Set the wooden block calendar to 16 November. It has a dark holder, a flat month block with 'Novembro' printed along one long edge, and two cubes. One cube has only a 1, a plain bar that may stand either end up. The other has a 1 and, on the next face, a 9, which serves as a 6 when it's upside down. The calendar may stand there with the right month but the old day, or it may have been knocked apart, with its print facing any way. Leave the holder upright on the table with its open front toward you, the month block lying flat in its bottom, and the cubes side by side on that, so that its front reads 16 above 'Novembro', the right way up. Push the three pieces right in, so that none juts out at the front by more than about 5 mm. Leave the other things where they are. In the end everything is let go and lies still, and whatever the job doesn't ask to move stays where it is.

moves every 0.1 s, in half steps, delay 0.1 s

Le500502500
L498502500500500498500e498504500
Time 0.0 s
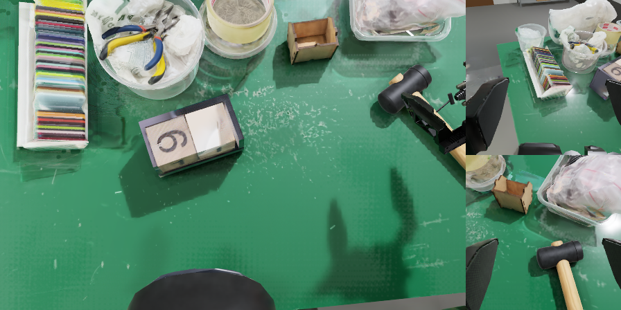C580 R563651298461560570589505545082e580644234 L428630251527527593596498473082e436636175

L498506502501500494500e496510502
L496512504503502490500e494516503
L496518504504502486500e493522505
L495520506504502484500e491528507
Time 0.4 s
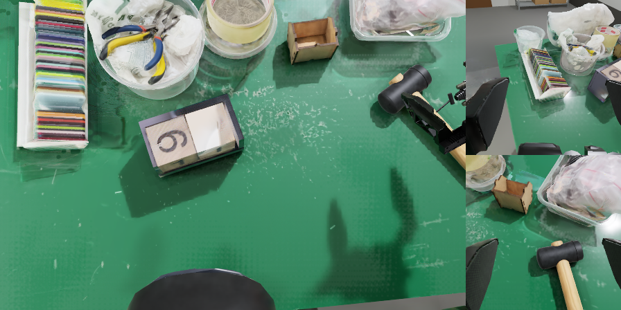C580 R563651298461560570589505545082e580644234 L428631252528524593596494472082e435638175

L497524508504504480500e489532511
L499530512502506478500e486536515
L502534516501508476500e486538519
L508538521501512474500e485540523
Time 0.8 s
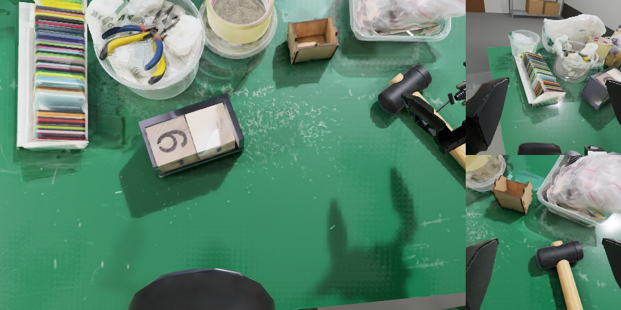C580 R563651298461560570589505545082e580644234 L427634253533516593594484469082e433645177

L513540526501514472500e485544527
L521540528501518472500e484546533
L529542533499522472500e484546538
L538540538499524474500e485544543
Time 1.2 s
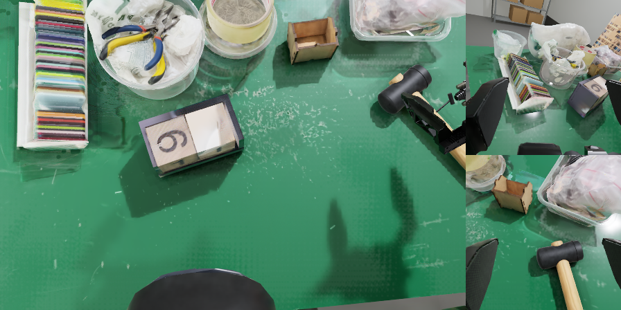C580 R563651298461560570589505545082e580644234 L429639257543506590587470461082e431653182

L548540541497528474500e485542549
L558538544497532475500e486540555
L567534548496536479500e485538563
L577530547496540483500e487532567
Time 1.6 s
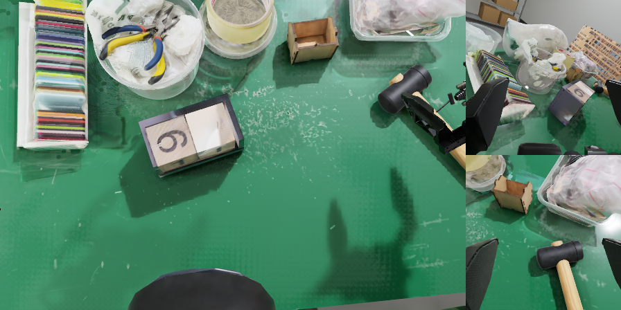C580 R563651298461560570589505545082e580644234 L436644265557496582574458447082e428661191

L588526544495542487500e488528571
L594524540493546491500e492522576
L601518535494548497500e493514580
L603516529494548501500e495506580
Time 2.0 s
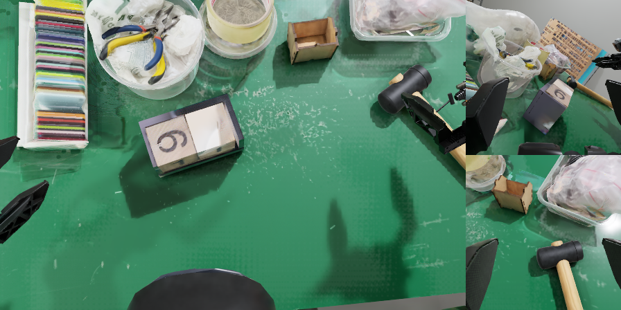C580 R563651298461560570589505545082e580644234 L450648273574491566555452432082e427666204

L608514522493548507500e498500578
L607512514495548513500e499492580
L606514507496548520500e502484579
L600514501497546524500e504476577
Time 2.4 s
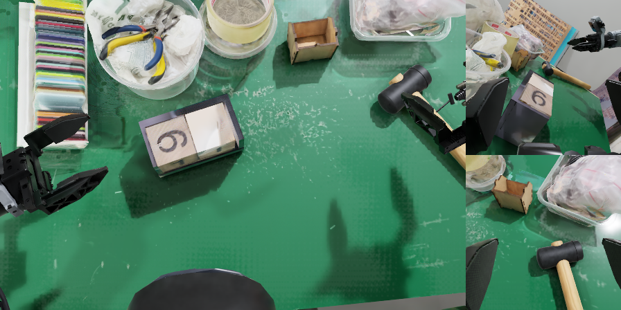C580 R563651298461560570589505545082e580644234 L468648278590494543535452419082e427667219

L595518496497542528500e506470573
L585520491499540532500e509464569
L578522488500536538500e509458565
L566526487501532542500e510452559
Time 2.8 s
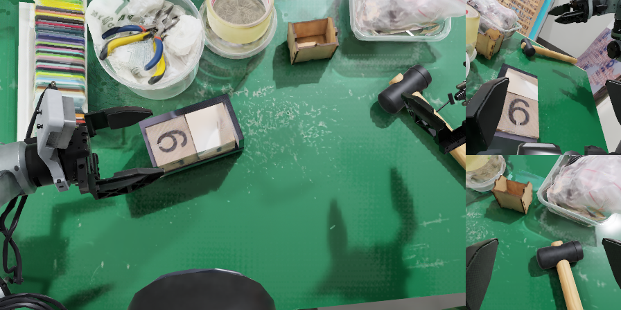C580 R563651298461560570589505545082e580644234 L484650278598509519521457412082e428662232

L556528488501528544500e510448553
L541532490503522545500e511446545
L531530493505518545500e512444540
L518530498507514545500e512442534
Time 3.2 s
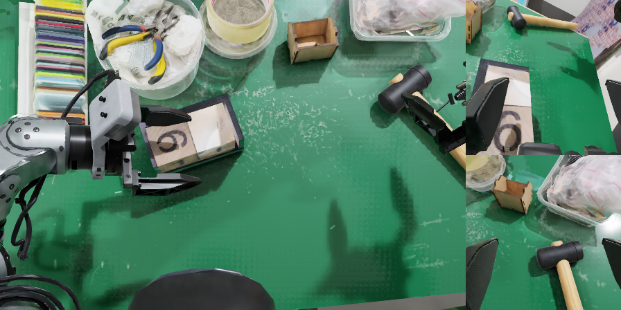C580 R563651298461560570589505545082e580644234 L494654276595532504516463409082e430653242

L510528501509512547500e513440530
L499526506509508547500e514440522
L491522509509504543500e512442517
L483520512510500541500e511444511
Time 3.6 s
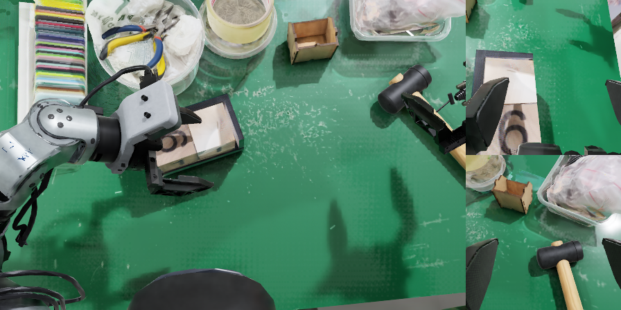C580 R563651298461560570589505545082e580644234 L496658276583556499518472406082e432643247

L478514516512498540500e510446505
L474508519514496538500e512448503
L472504519512494536500e510454501
L470500521513492532500e508458497
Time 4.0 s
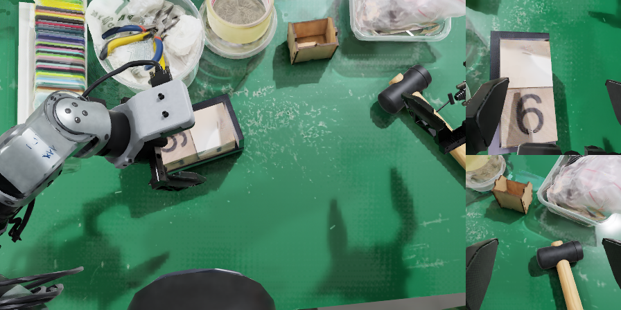C580 R563651298461560570589505545082e580644234 L492661279568574504524482405082e434634248

L470496521511492527500e509460495
L470494519511492525500e507464495
L472492517512492521500e505468492
L476488516510494517500e505474492
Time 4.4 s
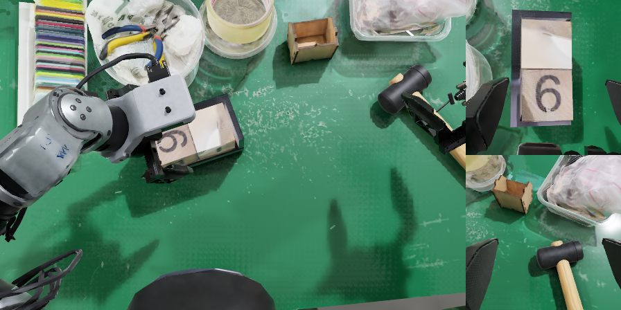C580 R563651298461560570589505545082e580644234 L488661281555583510530491405082e435628248

L480488514509494513500e503478494
L485488512509496511500e504482496
L491488507507498507500e502488496
L495486506508498505500e500490496
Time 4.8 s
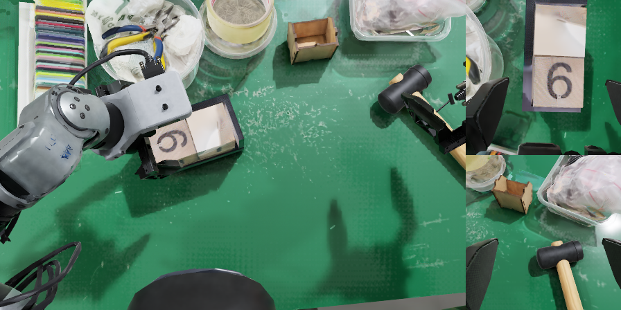C580 R563651298461560570589505545082e580644234 L484661283548587513534496406082e436625247

L499486506508500503500
L502486504506500501500
L502486502
L504486502
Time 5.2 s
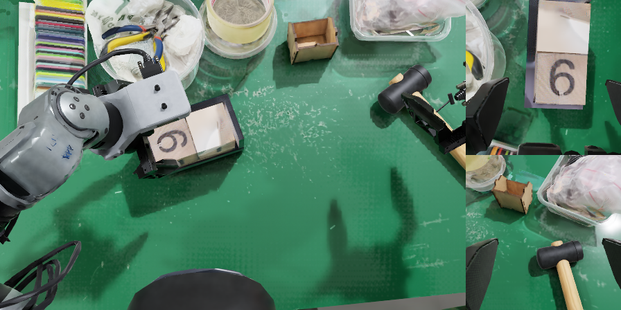C580 R563651298461560570589505545082e580644234 L484661283546587514535497406082e436624247

L502490502
L502494502
L502496500
L502496500
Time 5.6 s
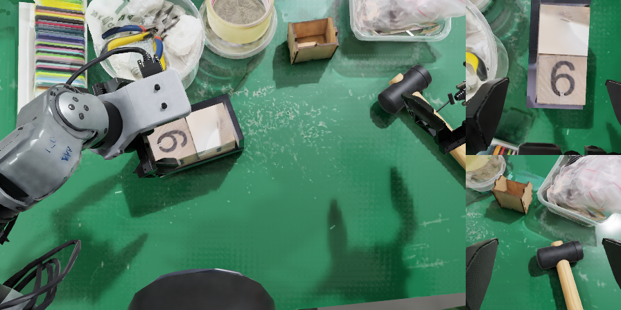C580 R563651298461560570589505545082e580644234 L484660283546587516534498406082e436624247

hold
hold
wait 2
L516526504500500500493
L533550508500500500493
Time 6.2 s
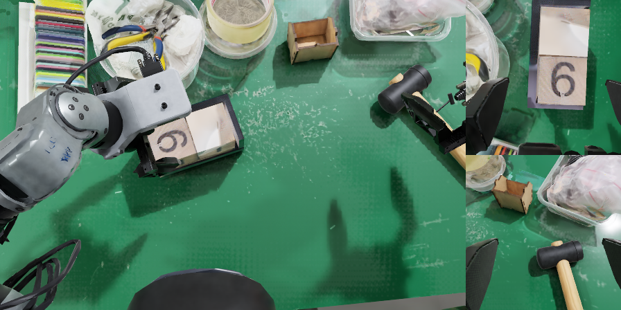C580 R563651298461560570589505545082e580644234 L484660284546587517535499406080e436624247

L538554504
L534544506
L527540507
L524532505
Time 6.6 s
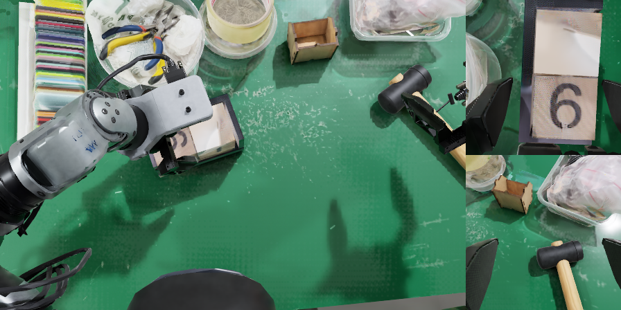C580 R563651298461560570589505545082e580644234 L490669285546587516535499406075e439629251

L513518505
L506506505502500498472
L502502502500500498472
L502502500500500498484
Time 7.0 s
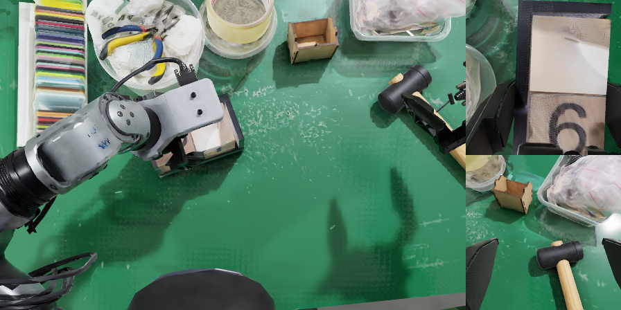C580 R563651298461560570589505545082e580644234 L492672286546587516534499406062e440631252

L500502500500500500487
L502502500500500500487
L500502498500502500487
L502496498
L502490500
L512490497500514500490
L524492499500526500490
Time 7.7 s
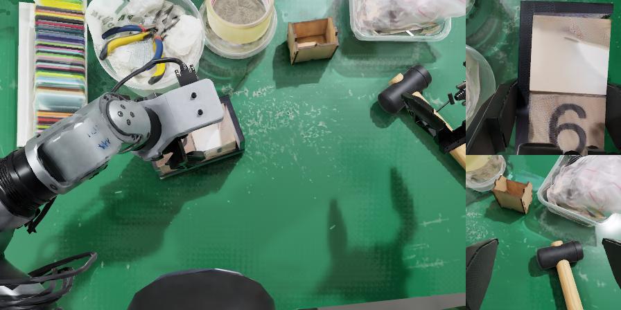C580 R563651298461560570589505545082e580644234 L492672285546587515533498406060e440631252

L532492503504534498490
L530492505504534498490
L517492508504524500490
L515492508506518501490
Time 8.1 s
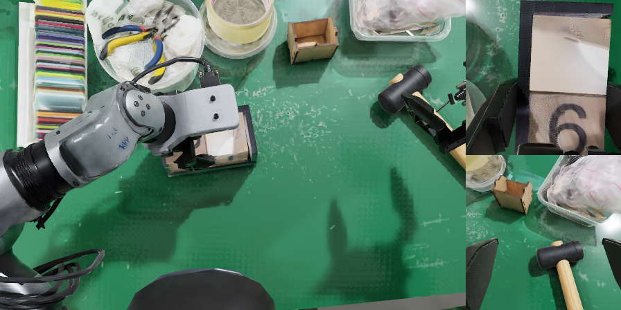C580 R563651298461560570589505545082e580644234 L497672284549587505515497401060e443630254

L515492506506518501490
L517492506504520498490
L515492506504518498490
L509496507504510498490
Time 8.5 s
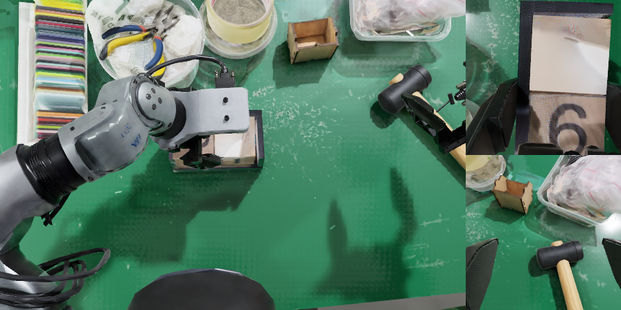C580 R563651298461560570589505545082e580644234 L500672284549587499503497400060e445630255

L504500504504504500490
L501502506
L500502504
L500502504
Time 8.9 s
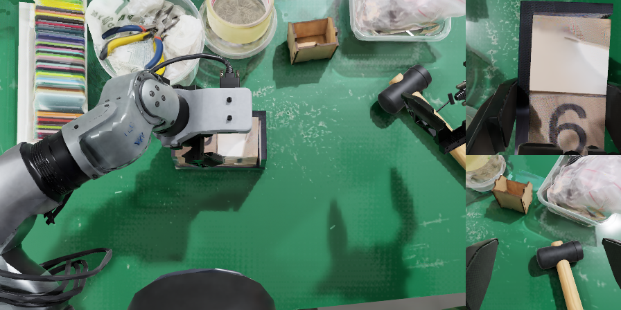C580 R563651298461560570589505545082e580644234 L501672284550587498500498400060e446630256

hold
hold
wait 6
L498502500500500500514
L498502500500500500512
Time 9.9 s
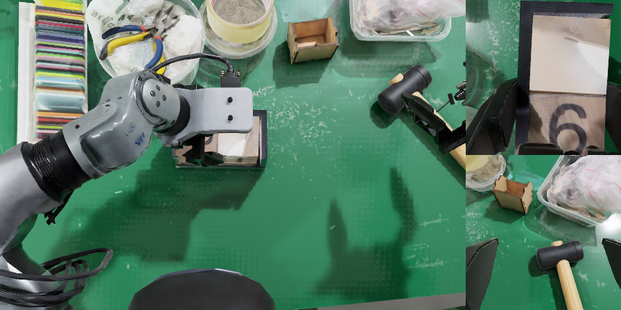C580 R563651298461560570589505545082e580644234 L501672285550587499500498400062e446630256

L500500500500500500509
L502496500
L502496498
hold
L490476499
L478456500
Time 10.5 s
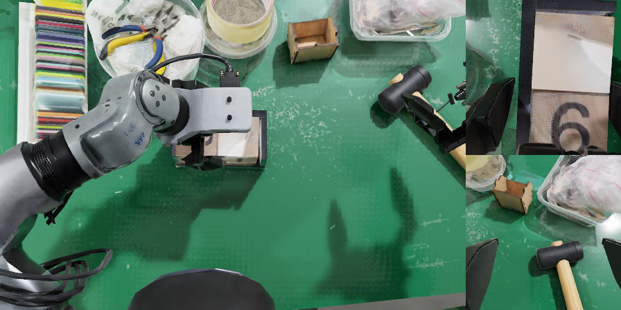C580 R563651298461560570589505545082e580644234 L500672285549587499500499400071e446629255

L460450494
L449460488
L465480486
L489494489
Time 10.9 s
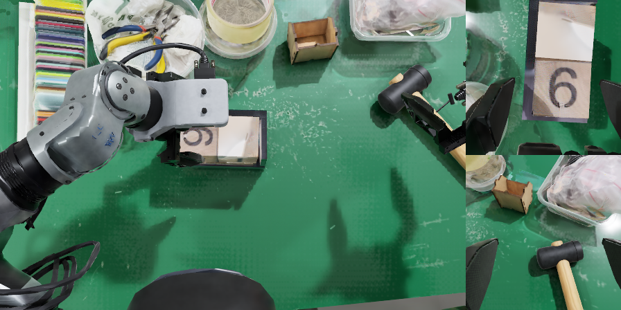C580 R563651298461560570589505545082e580644234 L493664284550586500502499400071e442626252

L501502494
hold
hold
L500512498500502500487
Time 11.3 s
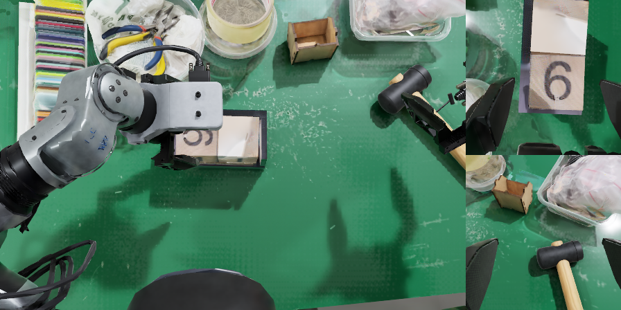C580 R563651298461560570589505545082e580644234 L493663283550587499501499400071e441625251

L500522496500504500487
L500528496500502500492
L498526500
L498516498
